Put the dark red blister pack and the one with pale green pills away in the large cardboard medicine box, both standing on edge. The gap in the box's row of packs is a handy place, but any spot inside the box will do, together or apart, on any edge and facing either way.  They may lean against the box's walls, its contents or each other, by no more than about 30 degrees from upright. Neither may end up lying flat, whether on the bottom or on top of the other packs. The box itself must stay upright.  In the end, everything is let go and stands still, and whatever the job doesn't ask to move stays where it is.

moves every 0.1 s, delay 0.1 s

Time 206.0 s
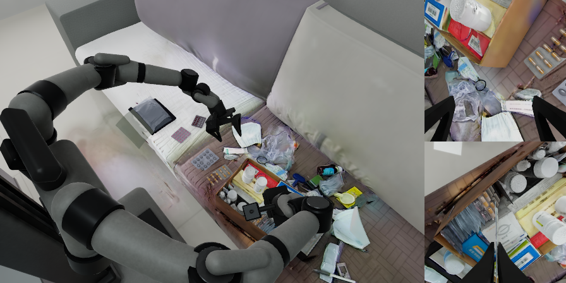C556 R543713329482597518476477594003e501630271 L517721402542578453414550506077e417652411

L492526545518503503500e506512499
L489526546517502505500e505512499
L486526545516502506500e506512499
L482527543515501508500e506511498
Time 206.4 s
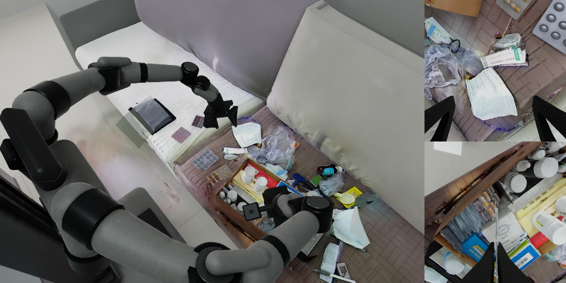C556 R543713329482597519476477594003e501630271 L514730422536589474412542523077e419656411

L478528541513500509500e505511498
L477526538512500509500e505511498
L475526535511500509500e504510498
L473525530509500510500e504510498
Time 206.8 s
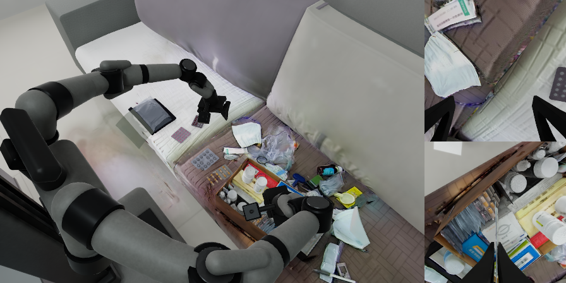C556 R543713329482597519476477594003e501630271 L505740439525597492408526531077e421659411

L473523526507500510500e504510498
L474521522506499509500e503508498
L477519517505499508500e502507499
L480516514504500507500e502506499
